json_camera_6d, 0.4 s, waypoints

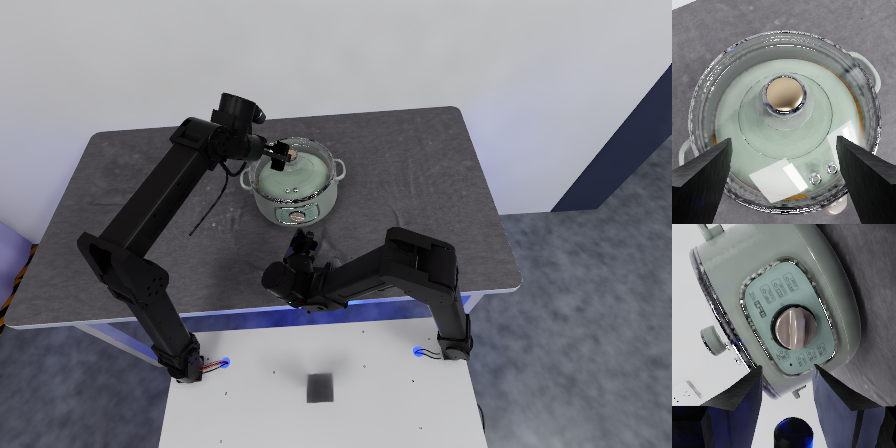R -97 31 882, -11 -68 73, -39 70 59, 31. L -154 -167 832, 29 -10 95, 91 32 -25, 67. Camera 860, -3 -55 -83
{"right": {"position": [-0.097, 0.031, 0.882], "rotation": [0.914, 0.214, 0.344, -0.388, 0.704, 0.595], "gripper": 0.031}, "left": {"position": [-0.154, -0.167, 0.832], "rotation": [0.282, -0.942, -0.184, 0.914, 0.322, -0.248], "gripper": 0.067}}

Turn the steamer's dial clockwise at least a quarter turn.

{"right": {"position": [-0.094, 0.034, 0.868], "rotation": [0.915, 0.220, 0.338, -0.390, 0.698, 0.601], "gripper": 0.032}, "left": {"position": [-0.154, -0.167, 0.832], "rotation": [0.283, -0.942, -0.183, 0.914, 0.323, -0.247], "gripper": 0.068}}
